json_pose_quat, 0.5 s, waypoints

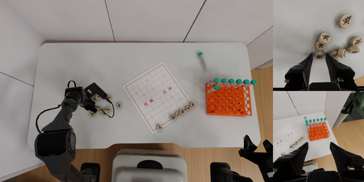R 164 -351 273, 72 -17 -67, -24 -97 -2, 67. L 350 343 18, -2 0 -100, -68 -73 1, 39. Camera 210 92 938, 22 0 -98, -1 -100 0
{"right": {"position": [0.164, -0.351, 0.273], "rotation": [0.042, 0.907, -0.116, 0.402], "gripper": 0.067}, "left": {"position": [0.350, 0.343, 0.018], "rotation": [0.003, 0.930, -0.367, -0.010], "gripper": 0.039}}

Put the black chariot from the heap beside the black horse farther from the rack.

{"right": {"position": [0.164, -0.350, 0.273], "rotation": [0.041, 0.907, -0.117, 0.403], "gripper": 0.068}, "left": {"position": [0.349, 0.343, 0.013], "rotation": [0.004, 0.928, -0.372, -0.011], "gripper": 0.031}}
